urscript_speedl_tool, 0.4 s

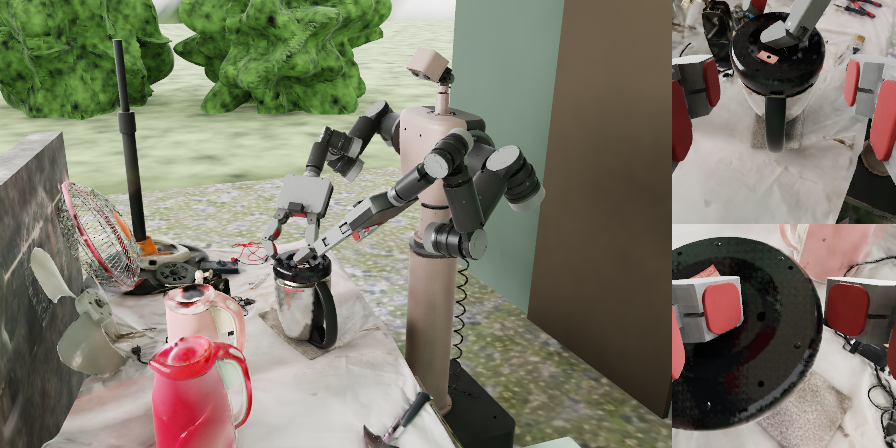R -146 694 1602, -27 71 -65, -92 1 39, 37. L 6 593 1491, -49 64 58, 77 0 64, 106. Camera 930, 0 34 94, 100 0 0

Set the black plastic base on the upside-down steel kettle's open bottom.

speedl(in_tool([-0.005, -0.001, 0.006, 0.00, 0.00, 0.00]), a=5) # right
rq_move(214) # right
speedl(in_tool([0.000, 0.000, 0.000, 0.00, 0.00, 0.00]), a=5) # left
rq_move(0) # left
